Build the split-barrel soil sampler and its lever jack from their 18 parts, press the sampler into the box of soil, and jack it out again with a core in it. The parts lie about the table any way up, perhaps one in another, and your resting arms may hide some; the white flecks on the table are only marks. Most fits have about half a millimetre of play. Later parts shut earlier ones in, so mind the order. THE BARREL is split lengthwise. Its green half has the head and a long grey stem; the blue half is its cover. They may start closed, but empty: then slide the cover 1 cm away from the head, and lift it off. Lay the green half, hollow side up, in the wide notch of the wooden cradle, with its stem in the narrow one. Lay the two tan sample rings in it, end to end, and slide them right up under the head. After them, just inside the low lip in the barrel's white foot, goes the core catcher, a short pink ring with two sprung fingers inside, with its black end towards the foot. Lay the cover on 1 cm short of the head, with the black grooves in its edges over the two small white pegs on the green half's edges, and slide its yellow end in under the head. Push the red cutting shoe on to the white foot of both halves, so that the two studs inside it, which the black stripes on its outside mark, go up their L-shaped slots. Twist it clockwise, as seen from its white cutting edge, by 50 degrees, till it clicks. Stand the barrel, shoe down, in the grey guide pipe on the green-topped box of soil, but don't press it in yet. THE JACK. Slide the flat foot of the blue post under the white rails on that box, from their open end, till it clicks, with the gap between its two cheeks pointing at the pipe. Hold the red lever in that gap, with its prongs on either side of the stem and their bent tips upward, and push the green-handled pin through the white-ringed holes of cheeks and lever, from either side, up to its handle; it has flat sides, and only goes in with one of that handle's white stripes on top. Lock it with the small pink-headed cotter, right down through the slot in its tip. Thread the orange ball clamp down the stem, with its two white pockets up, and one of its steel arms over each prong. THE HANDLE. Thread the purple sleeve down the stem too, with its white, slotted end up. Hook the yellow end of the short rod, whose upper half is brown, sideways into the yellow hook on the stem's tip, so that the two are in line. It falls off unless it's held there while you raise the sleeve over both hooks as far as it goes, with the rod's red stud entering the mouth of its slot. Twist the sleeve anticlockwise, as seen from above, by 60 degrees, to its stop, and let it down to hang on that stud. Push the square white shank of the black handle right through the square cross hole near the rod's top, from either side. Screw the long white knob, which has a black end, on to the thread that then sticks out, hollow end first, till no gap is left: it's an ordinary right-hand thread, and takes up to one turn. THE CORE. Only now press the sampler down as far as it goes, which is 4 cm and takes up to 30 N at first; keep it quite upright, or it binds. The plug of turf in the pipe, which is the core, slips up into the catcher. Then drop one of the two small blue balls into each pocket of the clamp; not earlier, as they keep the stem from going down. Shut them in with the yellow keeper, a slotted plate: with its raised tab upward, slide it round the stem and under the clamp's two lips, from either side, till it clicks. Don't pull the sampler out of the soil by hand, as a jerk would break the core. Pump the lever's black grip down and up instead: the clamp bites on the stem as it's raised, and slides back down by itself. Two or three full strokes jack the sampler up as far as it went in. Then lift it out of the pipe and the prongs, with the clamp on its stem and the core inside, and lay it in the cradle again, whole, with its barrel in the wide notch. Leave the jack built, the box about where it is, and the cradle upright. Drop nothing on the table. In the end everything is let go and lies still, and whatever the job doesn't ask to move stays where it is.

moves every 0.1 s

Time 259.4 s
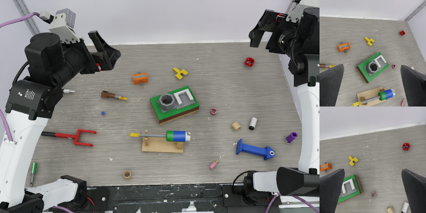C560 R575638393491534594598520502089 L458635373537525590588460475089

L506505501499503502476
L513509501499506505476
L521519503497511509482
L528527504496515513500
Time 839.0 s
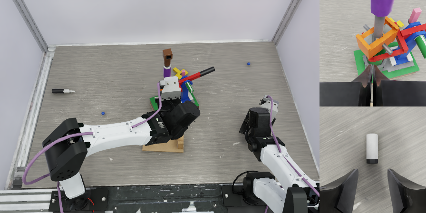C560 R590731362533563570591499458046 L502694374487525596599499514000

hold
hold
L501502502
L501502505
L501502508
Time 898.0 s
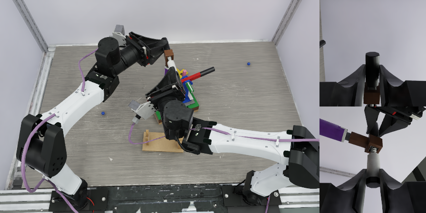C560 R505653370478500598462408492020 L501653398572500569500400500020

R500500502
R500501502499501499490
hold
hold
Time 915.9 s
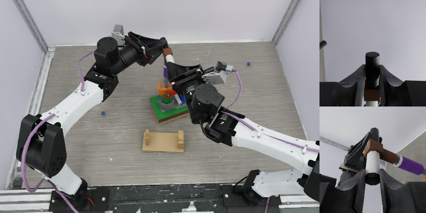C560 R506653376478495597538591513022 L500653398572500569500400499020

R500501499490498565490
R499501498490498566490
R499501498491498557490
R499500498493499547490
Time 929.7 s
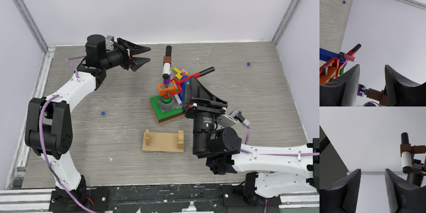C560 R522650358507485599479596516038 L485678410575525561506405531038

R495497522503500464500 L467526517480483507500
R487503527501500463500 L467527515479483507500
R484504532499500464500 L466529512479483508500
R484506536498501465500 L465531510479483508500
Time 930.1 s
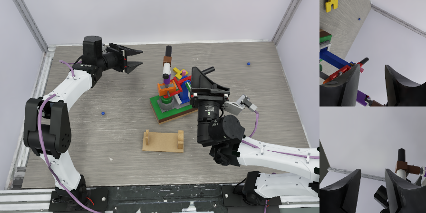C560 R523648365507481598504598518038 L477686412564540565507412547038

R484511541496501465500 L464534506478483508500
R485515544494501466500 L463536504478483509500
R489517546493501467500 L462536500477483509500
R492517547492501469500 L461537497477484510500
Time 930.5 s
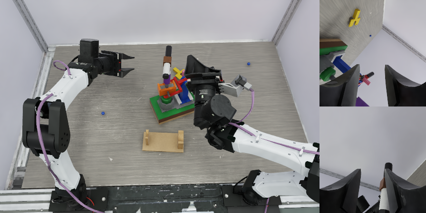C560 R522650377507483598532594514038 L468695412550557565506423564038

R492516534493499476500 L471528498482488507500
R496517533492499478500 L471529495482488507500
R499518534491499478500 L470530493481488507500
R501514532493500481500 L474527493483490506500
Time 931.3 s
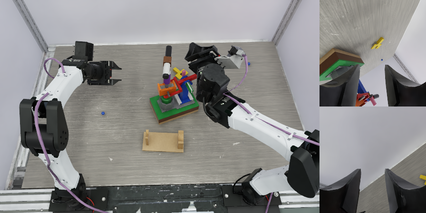C560 R528658399508495600565576498038 L453708406528581552501446584038

R513522534489499483500 L470529483481490508500
R515520532489500484500 L472527483481490507500
R519521533489500484500 L471526480481490508500
R520523532488500484500 L471525478480490508500
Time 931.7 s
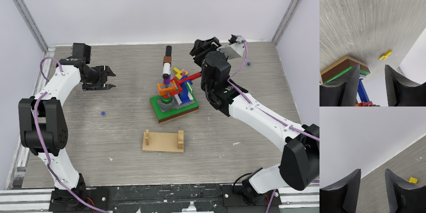C560 R534663408510504599575566490038 L446713401519589542498457590038

R522523531488500485500 L471524476480491508500
R525524531487500486500 L471524474479491508500
R527525529486500487500 L471525471479491509500
R528524528486499488500 L471525468478491509500
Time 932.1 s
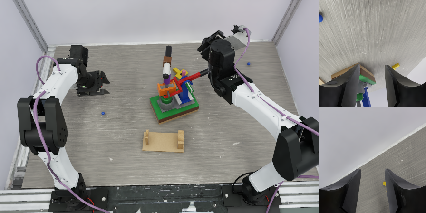C560 R542669416513515598582554481038 L440717395510595530495470595038

R531526526486500488500 L472525465478491508500
R532527525486499488500 L473525463477491508500
R531528523486499489500 L475525461477492507500
R532528523486499490500 L480527464478493506500
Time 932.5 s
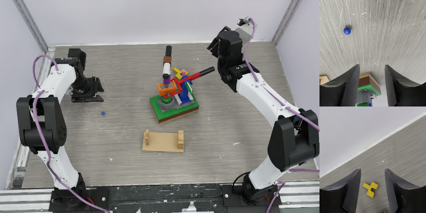C560 R553676423516528595586543473038 L434721388503599517492484598038

R533529521486499490500 L484528467480494505500
R533528520487498490500 L488529470482494504500
R534529519487498491500 L492528474485495503500
R535530518487498491500 L494525478487496502500
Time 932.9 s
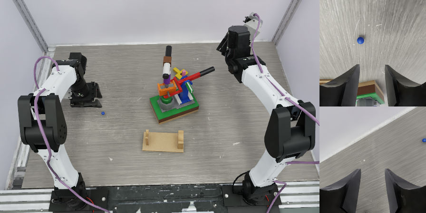C560 R564685427519539590589531467038 L433725383500600509490491599038

R534529518488498492500 L496522483489497501500
R534530517488497492500 L497519486491497501500
R534531517488497492500 L497516487491497501500
R533531516488496492500 L497515487492497501500
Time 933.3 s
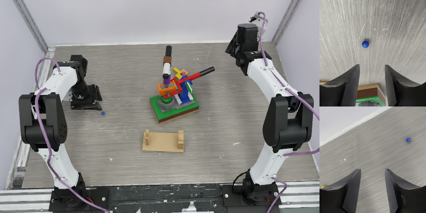C560 R574694431522550584591521464038 L432727382500600506489494599038

R533533516489496492500 L497513489492498501500
R533534515489496493500 L497512489492498501500
R532534515490496493500 L497512489492498501500
R532534516491496494500 L497511490493498501500
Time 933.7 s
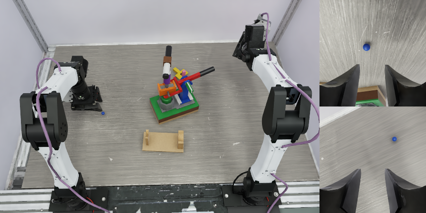C560 R584704434523559578593511464038 L432730381499600503489497599038

R532535516491496494500 L498506491495498500500
R531534517492496494500 L498502493497499500500
R531536519493496495500 L499500494
R528535520495497495500 L499500496
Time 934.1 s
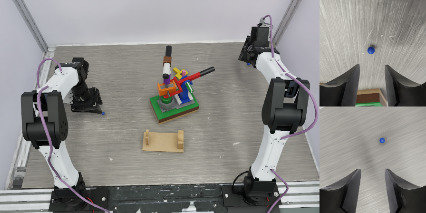C560 R593714437524565572594504466038 L432731380499600500488500599038

R525533519497497496500 L499499498
R519525517498498496500
R514520517500498497500 L499498501
R512514519502499497500 L499498501
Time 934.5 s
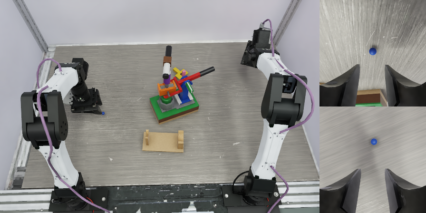C560 R597724439524569568594500467038 L432731379499600499487501599038

R510513518503499498500 L500498501
R511513516503500498500 L500498501
R511511516503500498500
R510507515504500498500
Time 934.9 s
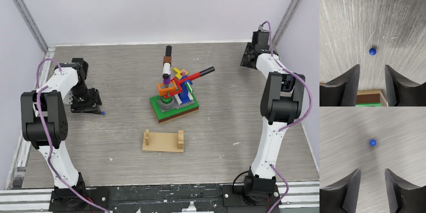C560 R598728440524571567594499467038 L432731379499600499487501599038

R509505516505500498500
R509506515504500498500
R509508515504500498500
R509510514503500498500
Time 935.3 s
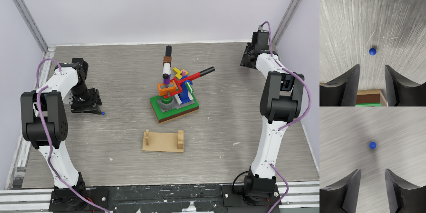C560 R598729441524570567594499467038 L432731379499600499487501599038

R509507513504500498500
R508503513504500498500
R508500513505500498500
R508499513505500498500
R507500513505500498500
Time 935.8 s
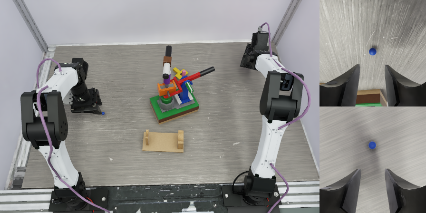C560 R599731442524571567594499467038 L432731379499600499487501599038

R507500512505500498500
R507500511504500498500
R505500508503500498500
R503498505
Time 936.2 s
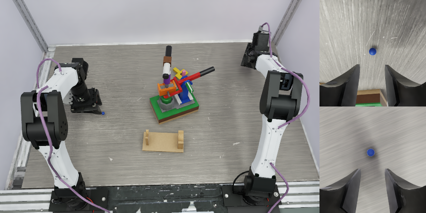C560 R600731444525568569594499467038 L432731379499600499487501599038

R501498502
hold
hold
hold
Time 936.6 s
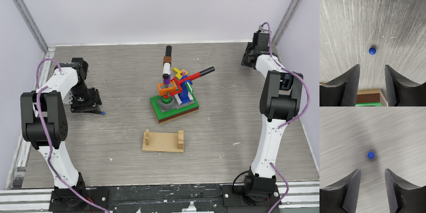C560 R601731445525567570595499468038 L432731379499600500487500599038

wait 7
R500500505500500500500 L502506500
R501500512501500500500 L503512501500499500500
R502505516 L504518501
R502512516 L505521502
R501516508 L505519503
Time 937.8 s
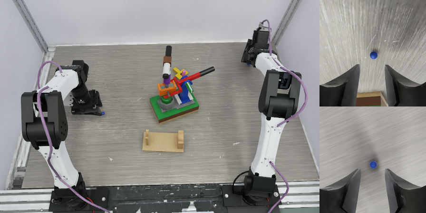C560 R601731449525565571595499468038 L432733379499600500487500599038

R501518505 L506518503
R502514504 L506518503
R502511505 L507519502
R502510506 L506520501
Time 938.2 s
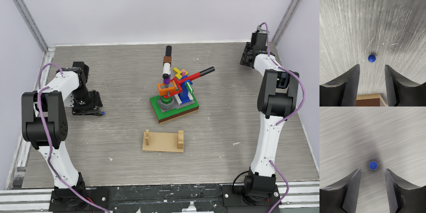C560 R601736449525567570595499468038 L432735379499600502487498599038

R503507506501500501500 L506519500497498500500
R503507506 L506520500497498500500
R503507506501500500500 L506520499497498500500
R503507506 L506520499497499500500
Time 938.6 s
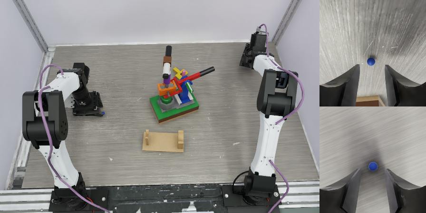C560 R601738450525568569595499467038 L432737380499600502486498599038

R503506506 L506518499496499500500
R503503505 L506516499496499500500
R503501505 L506514499496499500500
R503500505 L506513499
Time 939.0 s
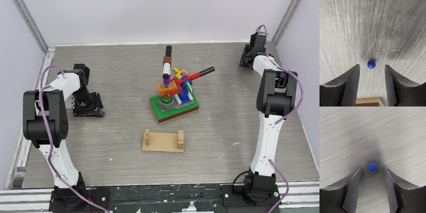C560 R601739450525568569595498467038 L432738380499600501486498599038

R503500505 L506512500
R502500504 L506511500
R501500503 L504506501
L501501502
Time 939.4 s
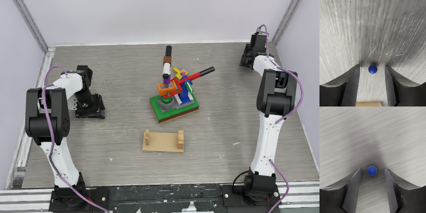C560 R602739451525567570594499467038 L433741379499600499485501599038

hold
hold
R499500500499499501469 L501500501501501500470
R499500500499500501469 L501500501501501500470
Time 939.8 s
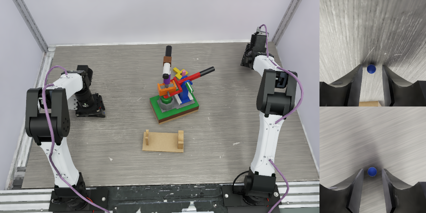C560 R602739451525567570594499467021 L433741380499600500485500599021

R499501499499500501478 L500500500500501500478
R499503497498500501494 L499500497499501500495
R498504496498500501494 L499500497499501500495
R499504496498500501494 L499500497499501500495
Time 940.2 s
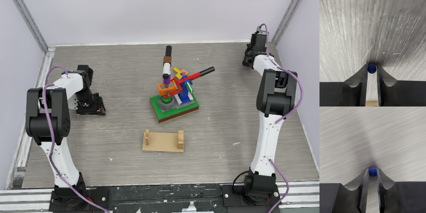C560 R602738452525567570594499467013 L434741380499600500485499599013

R499503497 L499500497
R499502498 L499500497
R499502498 L499500498
R500501499 L499500498
L500500497
L500500497
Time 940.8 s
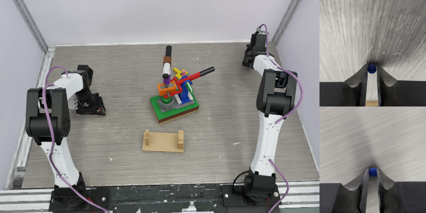C560 R602739451525567570595499467013 L434741380499600500485499599013

L500500498
L499500498
L500500498
hold
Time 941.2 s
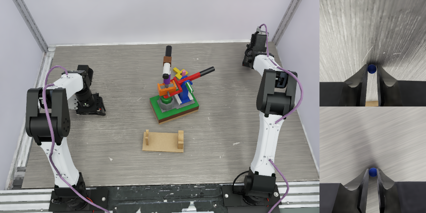C560 R602739451525567570595499467013 L434741380499600500486500599013

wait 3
R500493502501500500490 L499494502501499500490
R500484505502500500490 L498488506
R500478505 L499482507
R500473505 L501476510503499499490
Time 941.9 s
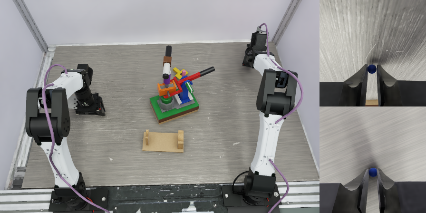C560 R602738451524568569595499468013 L434740379499600498486502599013

R496464506503498500490 L507470510504500497490
R491457505504496500490 L512465508504500495490
R484451500503492500490 L521458509504501492490
R478446494502489500490 L526452511505501489490
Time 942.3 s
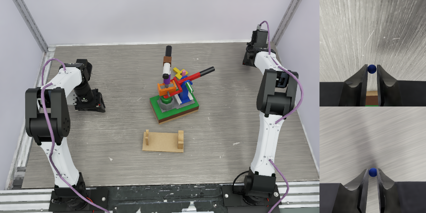C560 R601737450522571567595499469013 L435734380502600496486504599013

R472437491503485499490 L533450510505501486490
R468430490504482499490 L538451508505501484490
R463433487505479498490 L540454506504501483490
R457443482503477498490 L542455505503501483490
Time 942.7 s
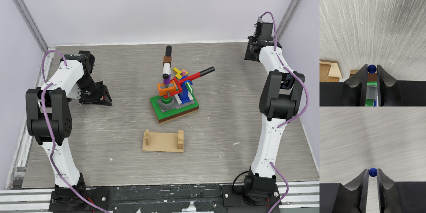C560 R597723447514572568598500479013 L443724382513599497490505599013

R453454477502475498490 L543455505503501482490
R452461475501475498490 L544457505502500481490
R454464472502474498490 L544461504501500481490
R455463472503474497490 L545463503499499480490
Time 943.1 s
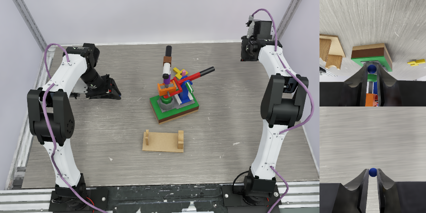C560 R587715439500573568600501499013 L454714383527596497494505600013

R456463470505473497490 L545465502498500480490
R456462470506473498490 L545467501497500480490
R456465469506473498490 L544467500496500480490
R457466468506473498490 L544466500496500480490
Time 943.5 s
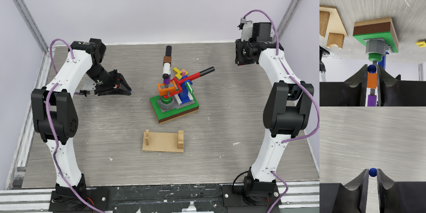C560 R577709429486573567598500520013 L466706383541591494498507600013

R457469467507473498490 L544464499496500480490
R457472464507473499490 L544463498496500480490
R458473463507473499490 L543464497495500480490
R459474463507473500490 L542464497495500481490
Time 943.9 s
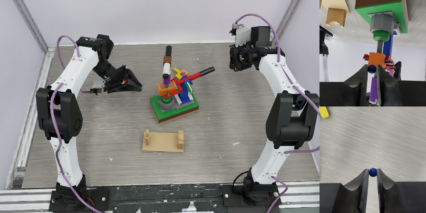C560 R568703418471572564591499542013 L478697382556582490503510599013

R460475462508473500490 L539471498494500483490
R460478460508473500490 L537476497494500486490
R461480458509473500490 L532484499495499489490
R461481458509473501490 L528489501495499491490
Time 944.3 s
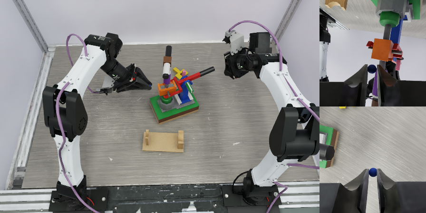C560 R560699406458569559580498560013 L487694381562577484507515599013

R461482457509473502490 L522491504497498493490
R461483457510472502490 L518492507499497494490
R460484457510471503490 L513492506500497494490
R458485458511470503490 L511490506501497494490
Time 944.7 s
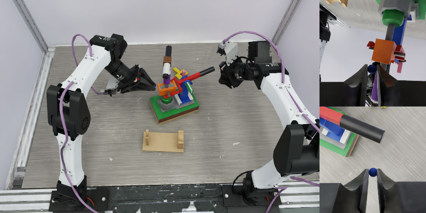C560 R552696394445565552566495575013 L490695380563576482507518598013

R457482462512470504490 L510490507502497494490
R455480465513469504490 L509490507502498494490
R453477474514469504490 L509490506502498494490
R451475481514469504490 L509490506502498494490
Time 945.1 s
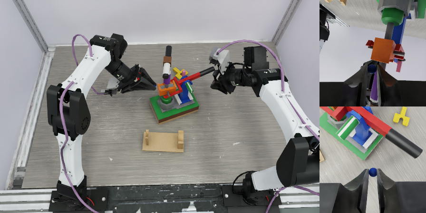C560 R542692386431559543546489588013 L491694381564575482506518598013

R450477493513472504490 L508491506502498495490
R451476505513474504490 L506493504501499496490
R450478514512477505490 L503495502
R453483516510480504490 L501496501
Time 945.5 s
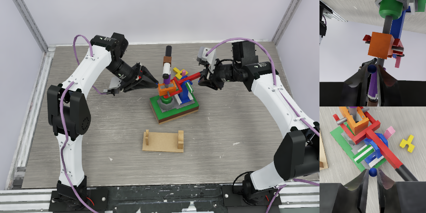C560 R530688387422555531527483595013 L493693382567572483506517598013

R462486510508484504490 L500497501
R465487507508487504490 L499498500
R469489504508489504490
R469491503508489504490
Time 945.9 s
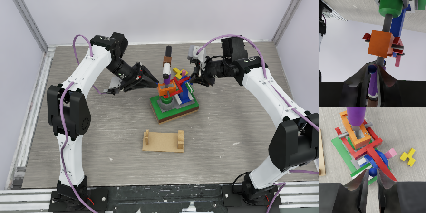C560 R523688389420553526520482596013 L493692382567572484506517598013

R472491503507490503490
R475491502507492503490
R478490501506493503490
R479491499506494503490
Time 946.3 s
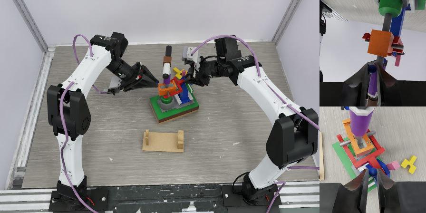C560 R518689389418553523515481597013 L493692382568572484506517598013

R480493499505495503490
R482494500505495503490
R482495499504496503490
R482497498503496503490
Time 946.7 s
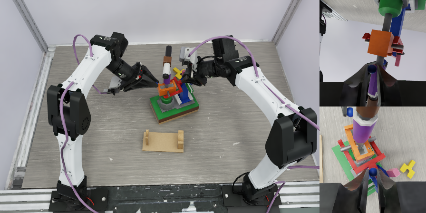C560 R515689389417551522513479597013 L493692382568572484506517598013

R484498497503496503490
R487498497502497502490
R489500498502497502490
R490500497501498502490
